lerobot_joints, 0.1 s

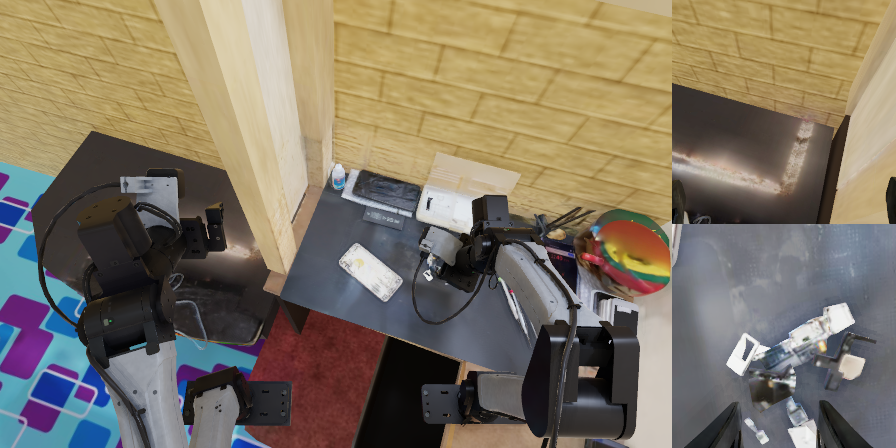R joints -1 84 47 -43 -13 -64, 264 -197 40, 17 23 -96, 89 -45 5, 37. L joints 18 52 65 -48 15 9, 274 271 300, 83 -1 -55, 0 -100 1, 98. Camera -12 33 868, 42 1 -91, 0 -100 -1
{"right_j1.pos": -1.2, "right_j2.pos": 84.0, "right_j3.pos": 46.8, "right_j4.pos": -43.3, "right_j5.pos": -13.5, "right_j6.pos": -63.9, "right_grip.pos": 38, "left_j1.pos": 17.7, "left_j2.pos": 51.7, "left_j3.pos": 64.8, "left_j4.pos": -48.2, "left_j5.pos": 15.0, "left_j6.pos": 9.2, "left_grip.pos": 100}

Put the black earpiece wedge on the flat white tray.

{"right_j1.pos": -1.8, "right_j2.pos": 84.8, "right_j3.pos": 46.9, "right_j4.pos": -42.2, "right_j5.pos": -15.4, "right_j6.pos": -66.9, "right_grip.pos": 38, "left_j1.pos": 17.7, "left_j2.pos": 51.7, "left_j3.pos": 64.8, "left_j4.pos": -48.2, "left_j5.pos": 15.0, "left_j6.pos": 9.2, "left_grip.pos": 100}
